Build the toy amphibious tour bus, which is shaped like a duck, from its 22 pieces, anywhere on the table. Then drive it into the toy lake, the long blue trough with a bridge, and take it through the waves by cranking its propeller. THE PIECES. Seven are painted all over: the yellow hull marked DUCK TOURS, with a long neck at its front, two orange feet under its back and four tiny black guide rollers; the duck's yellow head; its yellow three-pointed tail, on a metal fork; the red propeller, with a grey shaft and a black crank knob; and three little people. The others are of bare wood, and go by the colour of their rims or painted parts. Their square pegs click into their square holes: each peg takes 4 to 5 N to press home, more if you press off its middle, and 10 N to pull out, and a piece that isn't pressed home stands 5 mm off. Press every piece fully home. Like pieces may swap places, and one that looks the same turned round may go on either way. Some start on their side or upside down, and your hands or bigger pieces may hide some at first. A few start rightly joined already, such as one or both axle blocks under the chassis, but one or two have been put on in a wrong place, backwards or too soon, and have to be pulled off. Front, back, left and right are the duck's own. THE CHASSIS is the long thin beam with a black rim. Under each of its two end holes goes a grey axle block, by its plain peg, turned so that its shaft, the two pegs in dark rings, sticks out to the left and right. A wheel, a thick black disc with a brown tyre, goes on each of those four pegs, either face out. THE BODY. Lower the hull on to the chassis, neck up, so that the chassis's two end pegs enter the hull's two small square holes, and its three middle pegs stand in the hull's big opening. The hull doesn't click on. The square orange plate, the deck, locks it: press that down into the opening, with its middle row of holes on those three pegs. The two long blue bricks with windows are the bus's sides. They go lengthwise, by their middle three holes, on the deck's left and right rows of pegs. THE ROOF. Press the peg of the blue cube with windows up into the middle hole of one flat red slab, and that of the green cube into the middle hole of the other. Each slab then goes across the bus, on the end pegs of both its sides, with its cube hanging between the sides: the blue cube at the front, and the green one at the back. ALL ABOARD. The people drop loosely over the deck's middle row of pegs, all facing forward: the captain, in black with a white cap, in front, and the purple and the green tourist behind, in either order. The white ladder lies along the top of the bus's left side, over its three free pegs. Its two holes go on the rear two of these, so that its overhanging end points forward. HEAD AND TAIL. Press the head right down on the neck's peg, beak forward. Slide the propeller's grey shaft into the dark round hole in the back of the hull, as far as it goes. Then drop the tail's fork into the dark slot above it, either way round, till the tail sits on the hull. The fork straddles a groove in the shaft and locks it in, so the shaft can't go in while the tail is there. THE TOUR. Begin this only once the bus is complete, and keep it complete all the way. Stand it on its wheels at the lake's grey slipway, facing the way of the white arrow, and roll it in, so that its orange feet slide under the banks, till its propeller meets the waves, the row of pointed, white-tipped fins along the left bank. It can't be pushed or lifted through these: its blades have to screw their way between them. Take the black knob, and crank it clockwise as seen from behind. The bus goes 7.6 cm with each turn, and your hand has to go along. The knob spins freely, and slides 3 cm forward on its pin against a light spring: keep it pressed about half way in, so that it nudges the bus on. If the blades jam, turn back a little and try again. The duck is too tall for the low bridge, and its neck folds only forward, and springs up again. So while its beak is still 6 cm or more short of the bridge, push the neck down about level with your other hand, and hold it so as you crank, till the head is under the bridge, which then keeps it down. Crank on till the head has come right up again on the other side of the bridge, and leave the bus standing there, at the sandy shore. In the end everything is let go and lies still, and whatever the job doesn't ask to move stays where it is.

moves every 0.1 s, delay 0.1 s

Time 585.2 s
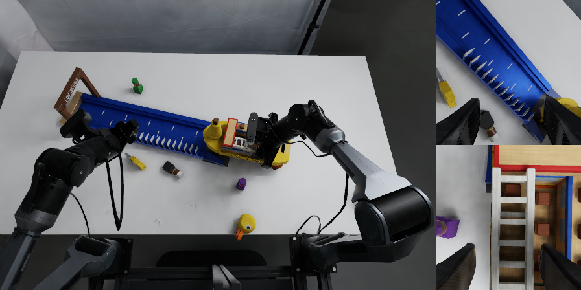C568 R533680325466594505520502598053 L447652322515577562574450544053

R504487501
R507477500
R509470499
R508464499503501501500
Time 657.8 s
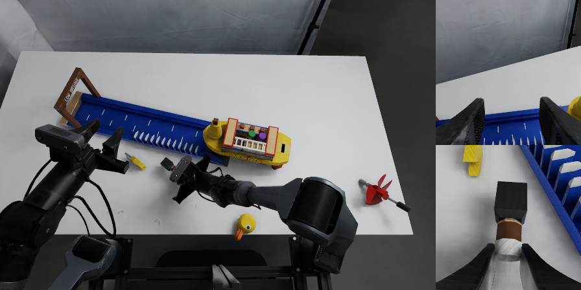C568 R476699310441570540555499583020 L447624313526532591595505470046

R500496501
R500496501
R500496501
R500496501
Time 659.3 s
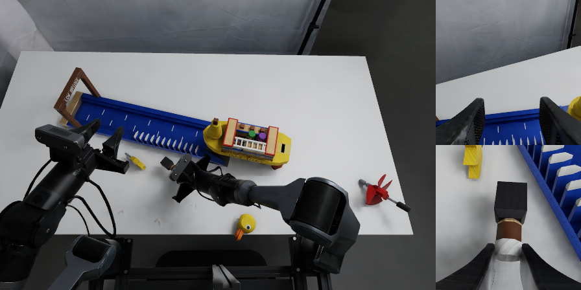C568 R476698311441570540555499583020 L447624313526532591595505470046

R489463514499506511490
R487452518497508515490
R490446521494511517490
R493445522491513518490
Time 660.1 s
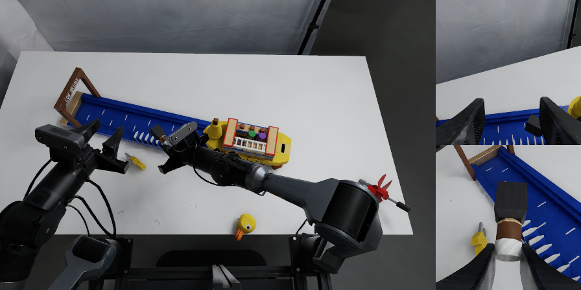C568 R471669323431555547568528568020 L447624313526532591595505470046

R511460518485513517490
R513461517484513516490
R515463515484513516490
R517465515483513515490
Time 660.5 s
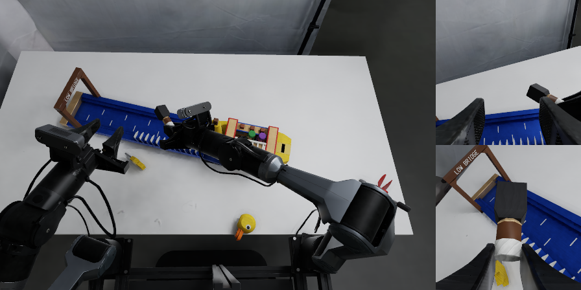C568 R475655329428550549570551550020 L447624313526532591595505470046

R518468514483512514490
R519471513483512514490
R520474511483512513490
R521476510483512513490
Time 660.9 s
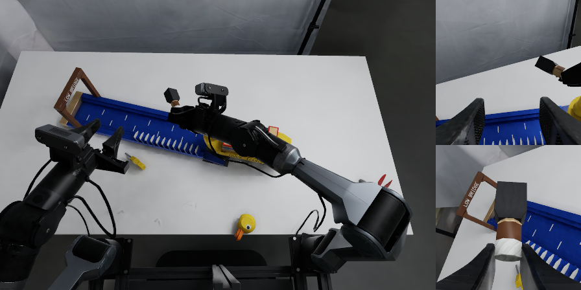C568 R481644334428547551566570528020 L447624313526532591595505470046

R521479509482512513490
R522481508482511513490
R522484507481511512490
R522486506481511512490
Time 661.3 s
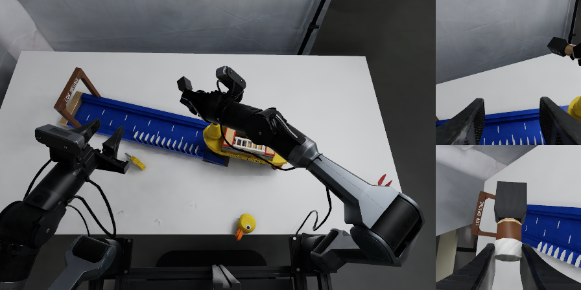C568 R488637337428547552557582504020 L447624313526532591595505470046

R521489505480512512490
R521492504480512512490
R521495503479512512490
R521496502479511511490
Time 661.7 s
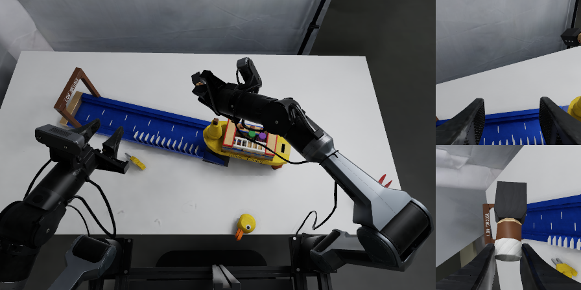C568 R495633339430549551545587479020 L447624313526532591595505470046

R520499501479511511490
R519501501479511510490
R519504500479511510490
R519505499478511509490
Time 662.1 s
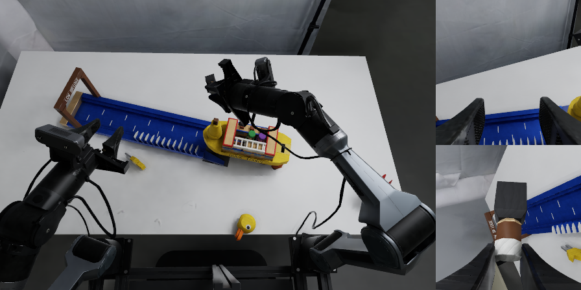C568 R502633340431553549531583454020 L447624313526532591595505470046

R518507498478512509490
R518509498477512508490
R517512497477512508490
R517514497477511507490
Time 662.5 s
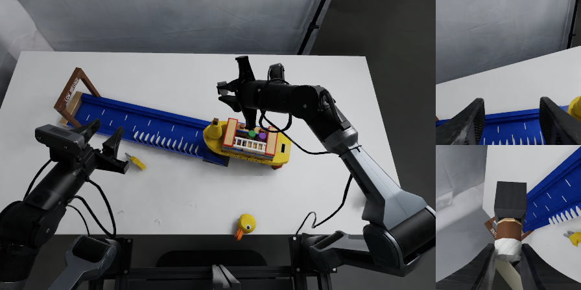C568 R509634339432558545517572432020 L447624313526532591595505470046

R516517496477511507490
R515519495476511507490
R514522495476512506490
R514526494475512505490
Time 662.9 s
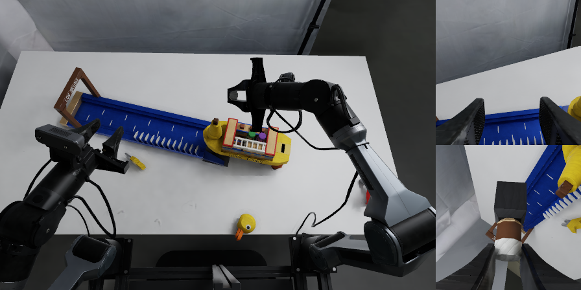C568 R514637338433563540502555416020 L447624313526532591595505470046

R514532493474511504490
R513536492473511504490
R511540490473510502490
R509541490475509501490
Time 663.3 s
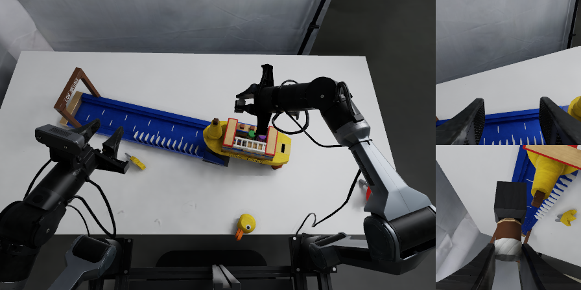C568 R519643337435569532489533406020 L447624313526532591595505470046

R506534492480506501490
R504531493485504500490
R502527494488503500490
R502526494489503500490
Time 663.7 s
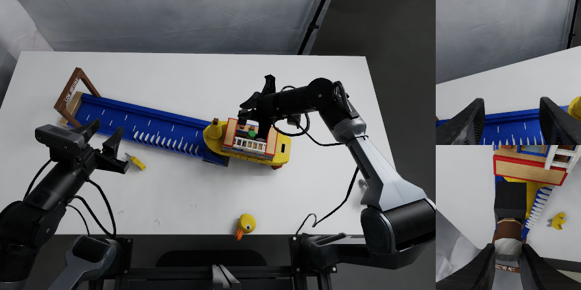C568 R522651335437574524483517403020 L447624313526532591595505470046

R501524495490502500490
R501521496491502500490
R500517497493502500490
R500516497494501500490
